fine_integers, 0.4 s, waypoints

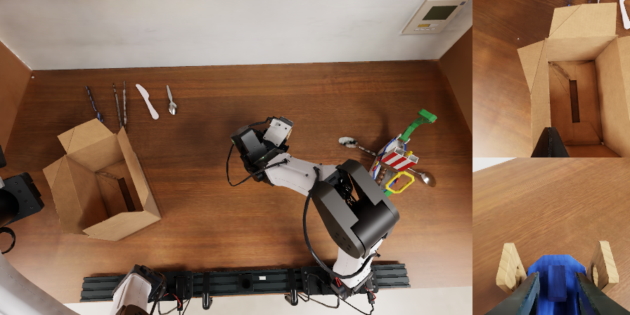R 423 -119 77, 72 -50 -47, -57 -82 0, 26. L 200 418 325, 53 22 -82, 39 -92 0, 0. Camera 67 31 793, 36 -2 -93, -3 -100 0
42319,-11942,7697,23531,-7322,14042,2588,20022,41814,32511,-28332,-5719,-8908,0

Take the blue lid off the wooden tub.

42540,-12210,7519,23546,-7196,13954,2492,20020,41804,32511,-28336,-5740,-8917,0
